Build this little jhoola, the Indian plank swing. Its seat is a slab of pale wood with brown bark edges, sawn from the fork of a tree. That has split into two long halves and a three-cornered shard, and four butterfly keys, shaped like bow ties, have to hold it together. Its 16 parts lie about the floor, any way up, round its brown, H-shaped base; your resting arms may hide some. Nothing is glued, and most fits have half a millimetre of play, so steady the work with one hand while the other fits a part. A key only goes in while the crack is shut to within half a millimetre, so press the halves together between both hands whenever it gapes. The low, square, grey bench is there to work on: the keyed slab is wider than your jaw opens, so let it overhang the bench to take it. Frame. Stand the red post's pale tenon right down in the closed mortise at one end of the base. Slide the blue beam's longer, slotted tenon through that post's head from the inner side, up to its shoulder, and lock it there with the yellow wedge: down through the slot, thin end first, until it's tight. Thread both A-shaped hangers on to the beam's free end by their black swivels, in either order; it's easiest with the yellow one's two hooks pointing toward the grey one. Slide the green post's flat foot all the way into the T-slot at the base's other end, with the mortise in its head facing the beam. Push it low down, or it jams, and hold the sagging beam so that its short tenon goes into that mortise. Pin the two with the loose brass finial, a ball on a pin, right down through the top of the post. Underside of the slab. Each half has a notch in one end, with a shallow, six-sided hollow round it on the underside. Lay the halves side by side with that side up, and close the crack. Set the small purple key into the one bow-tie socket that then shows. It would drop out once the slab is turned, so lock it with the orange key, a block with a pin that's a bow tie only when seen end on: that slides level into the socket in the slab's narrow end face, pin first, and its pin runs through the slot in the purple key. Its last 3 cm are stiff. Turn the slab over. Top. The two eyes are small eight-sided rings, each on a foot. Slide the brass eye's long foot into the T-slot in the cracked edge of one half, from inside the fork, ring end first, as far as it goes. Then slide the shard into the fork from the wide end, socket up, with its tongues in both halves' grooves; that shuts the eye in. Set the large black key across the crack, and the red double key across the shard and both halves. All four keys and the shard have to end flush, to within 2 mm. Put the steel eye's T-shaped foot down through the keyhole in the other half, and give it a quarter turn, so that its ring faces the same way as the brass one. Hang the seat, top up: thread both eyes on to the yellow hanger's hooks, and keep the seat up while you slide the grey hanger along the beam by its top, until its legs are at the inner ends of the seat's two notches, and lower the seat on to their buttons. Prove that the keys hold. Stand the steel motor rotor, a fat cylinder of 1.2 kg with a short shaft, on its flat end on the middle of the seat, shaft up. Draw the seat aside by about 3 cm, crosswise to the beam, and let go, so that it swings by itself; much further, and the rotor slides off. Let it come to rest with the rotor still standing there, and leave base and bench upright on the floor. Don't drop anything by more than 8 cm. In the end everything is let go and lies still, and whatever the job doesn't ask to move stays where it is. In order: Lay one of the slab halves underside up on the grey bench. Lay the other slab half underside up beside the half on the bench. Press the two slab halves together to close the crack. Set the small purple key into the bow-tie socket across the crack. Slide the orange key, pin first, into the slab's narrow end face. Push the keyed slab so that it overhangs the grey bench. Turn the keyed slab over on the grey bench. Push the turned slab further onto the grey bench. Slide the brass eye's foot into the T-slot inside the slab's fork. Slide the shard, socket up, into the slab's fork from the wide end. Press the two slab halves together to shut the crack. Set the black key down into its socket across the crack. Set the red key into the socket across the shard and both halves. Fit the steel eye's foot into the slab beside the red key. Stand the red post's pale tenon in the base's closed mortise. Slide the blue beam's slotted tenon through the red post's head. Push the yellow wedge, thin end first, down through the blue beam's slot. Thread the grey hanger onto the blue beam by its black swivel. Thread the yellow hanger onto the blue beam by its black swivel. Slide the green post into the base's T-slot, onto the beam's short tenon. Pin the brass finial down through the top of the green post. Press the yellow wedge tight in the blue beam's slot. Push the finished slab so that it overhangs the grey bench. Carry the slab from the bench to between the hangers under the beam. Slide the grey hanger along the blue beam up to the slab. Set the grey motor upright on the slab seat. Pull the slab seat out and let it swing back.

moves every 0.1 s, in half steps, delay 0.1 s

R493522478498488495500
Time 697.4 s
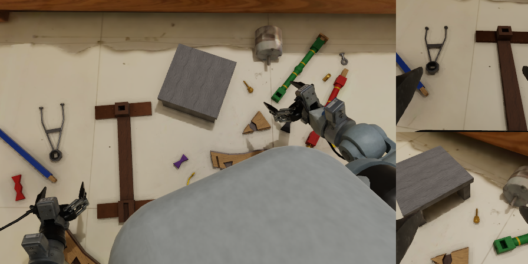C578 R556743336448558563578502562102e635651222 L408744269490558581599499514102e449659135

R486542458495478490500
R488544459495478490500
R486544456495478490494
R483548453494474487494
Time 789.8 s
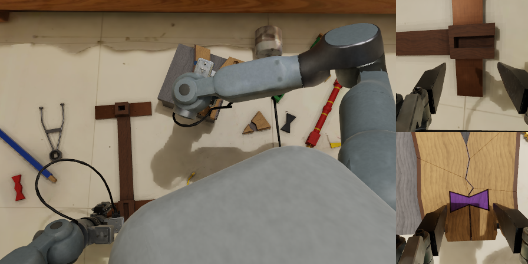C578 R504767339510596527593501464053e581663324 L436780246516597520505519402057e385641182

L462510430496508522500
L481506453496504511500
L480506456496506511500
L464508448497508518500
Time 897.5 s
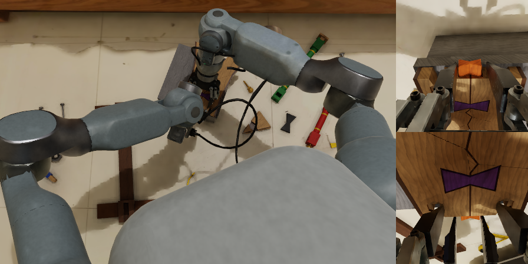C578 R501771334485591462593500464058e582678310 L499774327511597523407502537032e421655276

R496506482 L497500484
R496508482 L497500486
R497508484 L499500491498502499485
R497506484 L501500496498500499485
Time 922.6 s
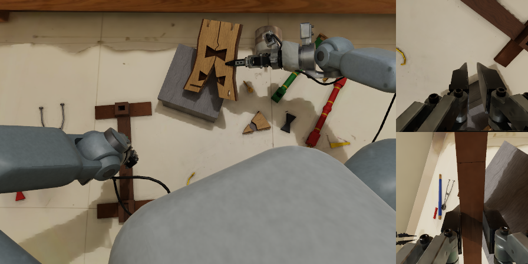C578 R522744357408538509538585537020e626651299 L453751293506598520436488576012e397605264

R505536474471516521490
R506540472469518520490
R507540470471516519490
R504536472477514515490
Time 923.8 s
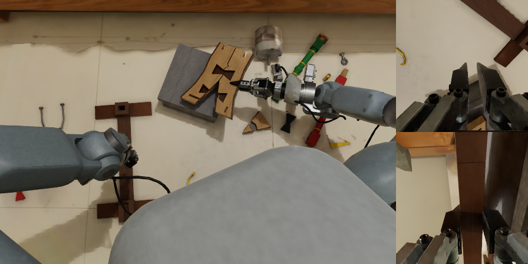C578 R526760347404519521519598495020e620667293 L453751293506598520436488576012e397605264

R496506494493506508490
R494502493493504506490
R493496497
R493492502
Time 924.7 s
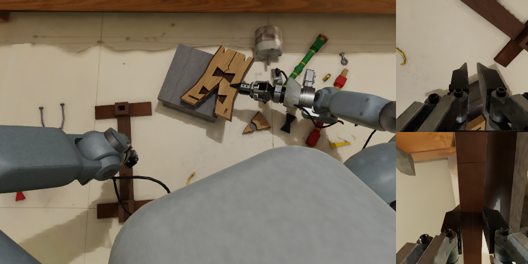C578 R526762346404517523515598490020e619669292 L453751293506598520436488576012e397605264

R497498501
hold
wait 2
R497512501
R497524501
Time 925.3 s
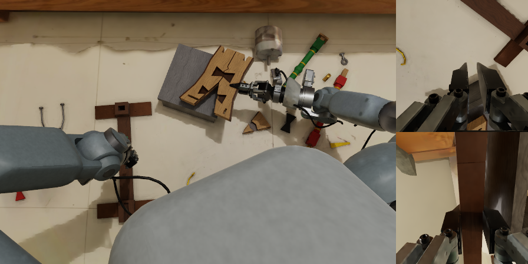C578 R525762346404516523514598490020e618670291 L453751293506598520436488576012e397605264

R498530499
R500532500
R501524503
R500518500
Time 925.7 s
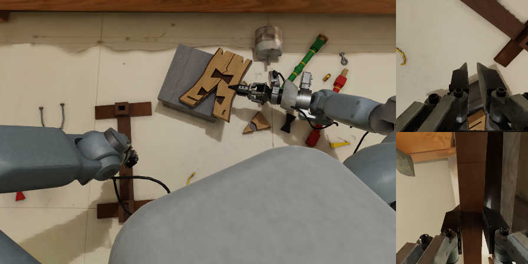C578 R525766346404516523514598490020e614674291 L453751293506598520436488576012e397605264

R502510501502500501514
R503506499
R503506499
R501506496499498497492
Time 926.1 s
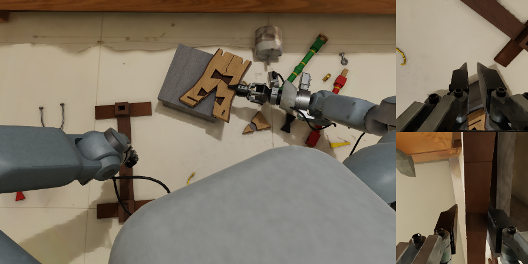C578 R525768347404515524513599490030e612676291 L453751293506598520436488576012e397605264

R501504496499498497488
R501504496501498498491
R501504496
hold
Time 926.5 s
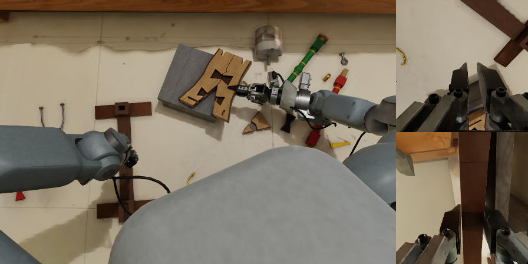C578 R525768346404515523513599490022e612676292 L453751293506598520436488576012e397605264

hold
hold
R500506500500500500508
R501512498500500500508
R503516499500500500515
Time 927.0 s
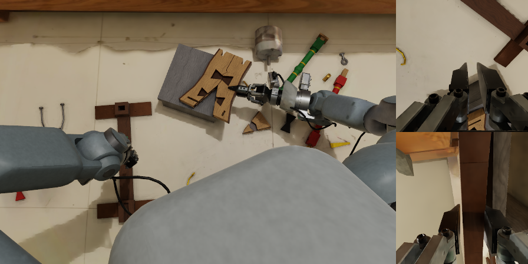C578 R525769346404516523514599490025e611676292 L453751293506598520436488576012e397605264

R503516499498500499511
R503516499498500499514
R503514499500500500509
R503514497500500500510
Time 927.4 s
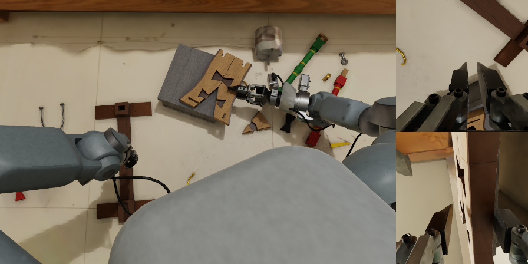C578 R525771346404515523513599490042e609679291 L453751293506598520436488576012e397605264

R505512498500500500506
R521506495
R533500491
R538500491
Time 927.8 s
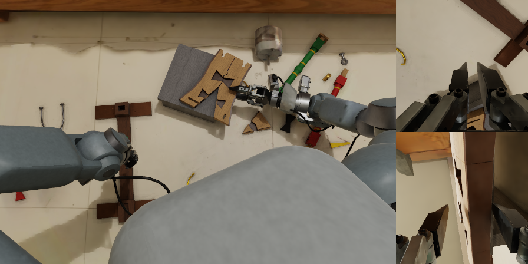C578 R526772346404514523512599491049e607680291 L453751293506598520436488576012e397605264

R527504491
R519504490
R521504491
R525504490
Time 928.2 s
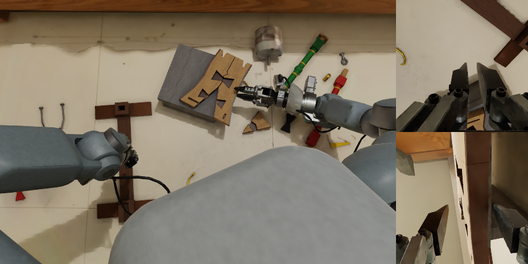C578 R531771345404514523512599491049e609679291 L453751293506598520436488576012e397605264

R522504491
R521502491
R520502492
R518502492
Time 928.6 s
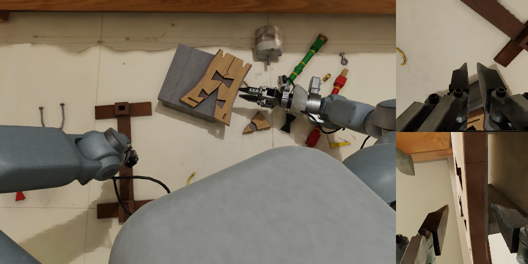C578 R534771344404514523513599491049e610678290 L453751293506598520436488576012e397605264

R511504493
R508506495
R506504496
R504504495
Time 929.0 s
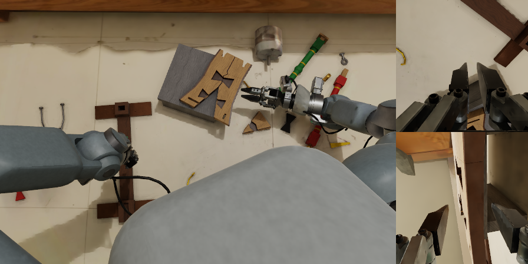C578 R535771344404515523513599491049e611678290 L453751293506598520436488576012e397605264

R502504494
R504504495
R504504495
R503504497
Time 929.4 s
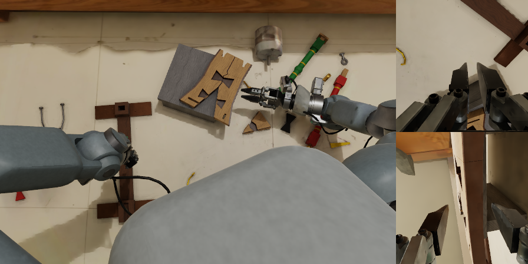C578 R535771344404515523513599491049e611678290 L453751293506598520436488576012e397605264

hold
hold
hold
hold
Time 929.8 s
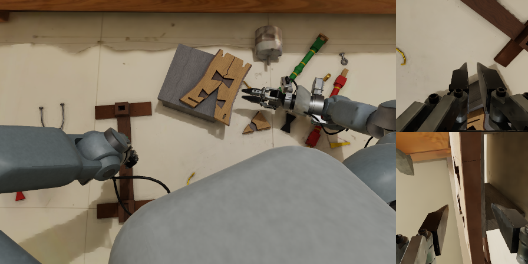C578 R536771344404515523513599490049e611678290 L453751293506598520436488576012e397605264

R496502500500500500471
R492506499500500500471
R485508501500500500460
R483506504500500500473
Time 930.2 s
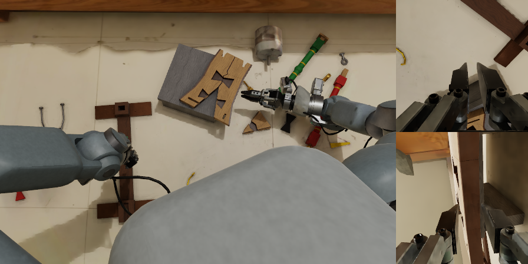C578 R535772343404515523513599490021e610678290 L453751293506598520436488576012e397605264

R478502513500500500486
R472500517
R467496520
R469494520
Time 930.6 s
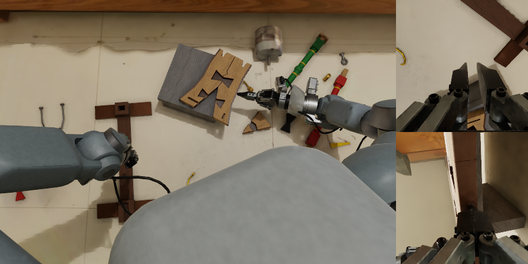C578 R531774344404516522514598490000e608680290 L453751293506598520436488576012e397605264

R477492517
R479492516
R480494514
R478494518
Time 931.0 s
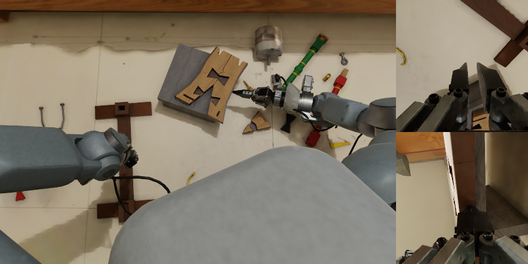C578 R528774346404516522514598490000e607680291 L453751293506598520436488576012e397605264

R482494515
R492494510
R505494504
R507496503
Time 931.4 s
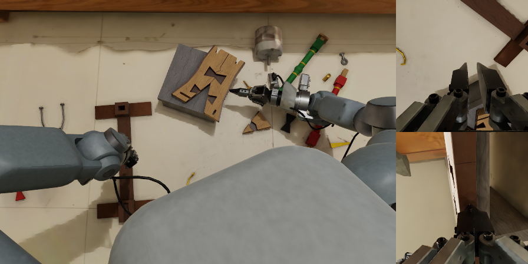C578 R526773347404516522514598490000e606680292 L453751293506598520436488576012e397605264

R506496502
R503498503
R501498503
R500498504
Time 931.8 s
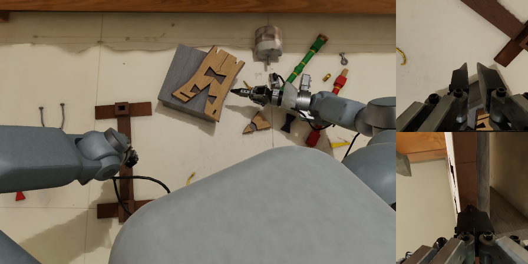C578 R527773347404516522514599490000e607680292 L453751293506598520436488576012e397605264

R500498504
R500498504
R499498502
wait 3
R530496499502496494514
R559496496504494489507
R556498499504494489505
R549504501504488482500
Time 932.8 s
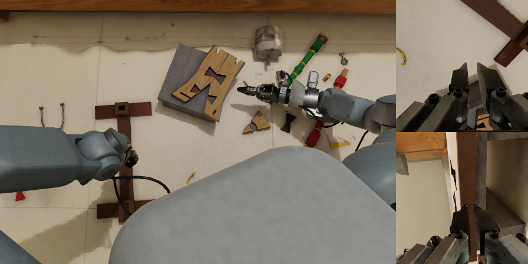C578 R534772348404519521518598492006e610677293 L453751293506598520436488576012e397605264

R552508504507482475505
R568504523509482469513
R566504523510480467512
R562504517509480469514
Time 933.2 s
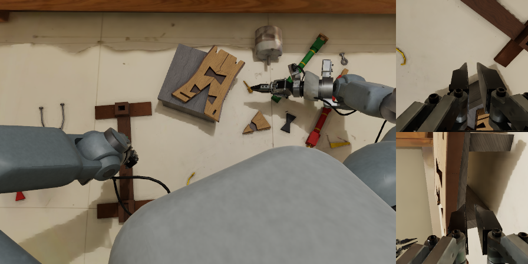C578 R546774349407536512536593500013e616669296 L453751293506598520436488576012e397605264

R564504517511480470509
R564506517510480467513
R563504521510480467509
R563502521511480470513
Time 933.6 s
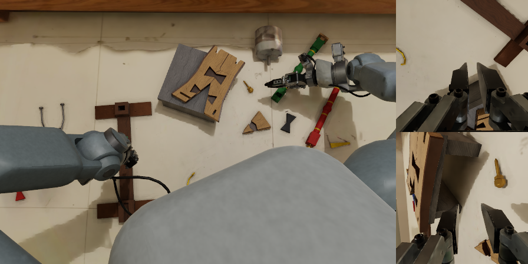C578 R559776352417556502555582513028e620660300 L453751293506598520436488576012e397605264

R563504519511480470509
R566504518509480469513
R565502520509480469509
R565504520509480469513
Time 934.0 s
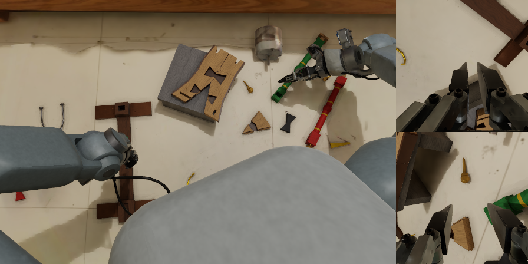C578 R572777356431573496569567528042e623652303 L453751293506598520436488576012e397605264

R565504520509480469509
R565504520512482468506
R565502520512482468500
R564502517509480469500
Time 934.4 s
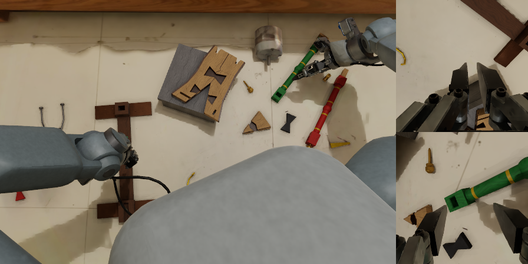C578 R586779360451587494577547542053e624646304 L453751293506598520436488576012e397605264

R561504519509480469500
R565504520509480469500
R566502518509480469500
R540500513507490481500
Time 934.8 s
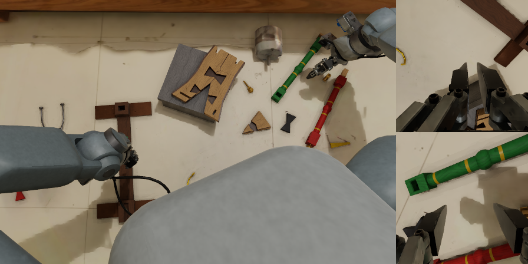C578 R600780363472596494578527556053e625642305 L453751293506598520436488576012e397605264

R533500510506490485500
R541504509505488481500
R543502512505488481500
R523500507504494489500
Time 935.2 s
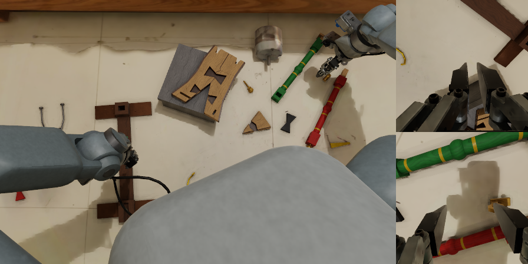C578 R607781365485599496576514564053e626641306 L453751293506598520436488576012e397605264

R521500506503494491500
R524500505502494488500e497488509
R525500507502494488500e496488511
R519500505503494493500
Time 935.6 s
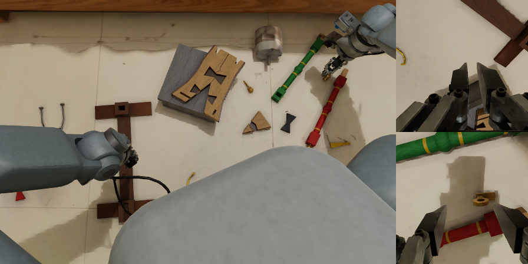C578 R612781367492600498574507567053e625640306 L453751293506598520436488576012e397605264

R518502504503494493500
R518502504503496493500
R518500504503496493500
R516500504501496492500
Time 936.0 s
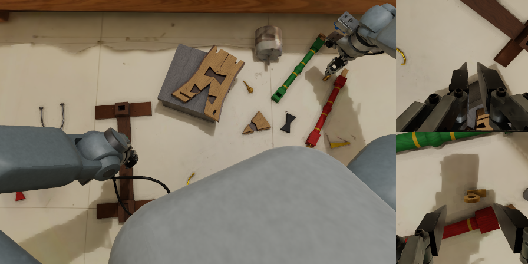C578 R615781368497600500572502569053e625639307 L453751293506598520436488576012e397605264

R512500502
R506500502
hold
hold
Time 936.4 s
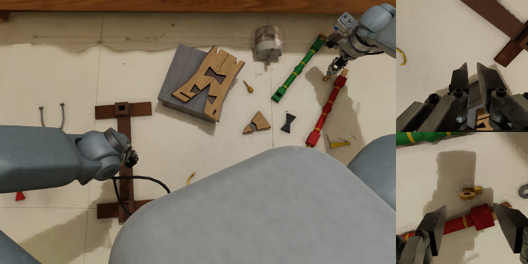C578 R616781368499600500571501570053e625639307 L453751293506598520436488576012e397605264

hold
hold
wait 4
R499522497501500498489
R500538494501498498489
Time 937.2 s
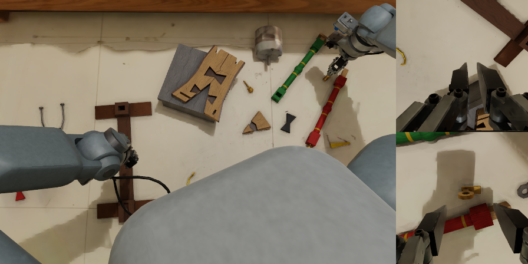C578 R617782368500600501571499570052e625639307 L453751293506598520436488576012e397605264

R498536489501498498492
R505530491499500497493
R504528495500502500495
R500528496
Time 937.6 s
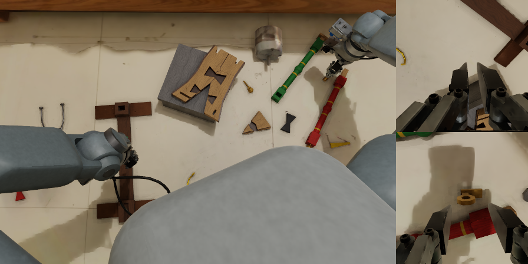C578 R616788367502600501570498571041e622643309 L453751293506598520436488576012e397605264

R507518494
R503514497
R501514498
R499516497e485508512
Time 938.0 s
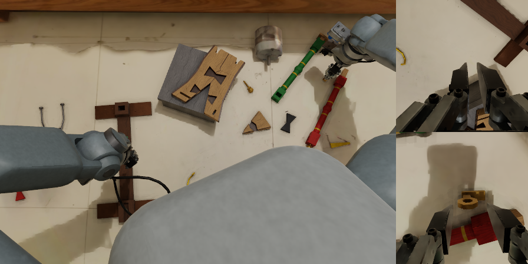C578 R617792367502600501570498571039e620646309 L453751293506598520436488576012e397605264

R501516498e485506512
R504514500
R502508501500500500494
R500504500500500500494
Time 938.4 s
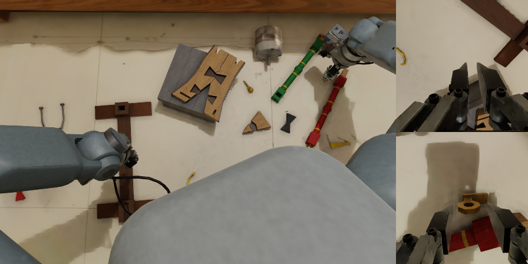C578 R617794367502600501570498571038e618647311 L453751293506598520436488576012e397605264

hold
hold
hold
hold
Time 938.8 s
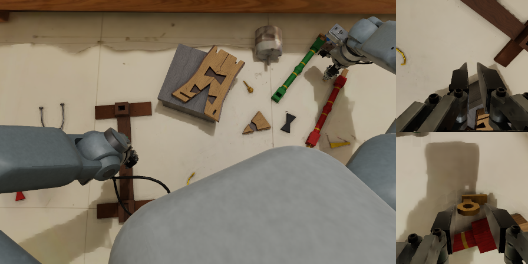C578 R617795367502600501570498571033e618647311 L453751293506598520436488576012e397605264

hold
R499500497500500500467
R501500498500500500467
R500500500500500500478
R500500500500500500477
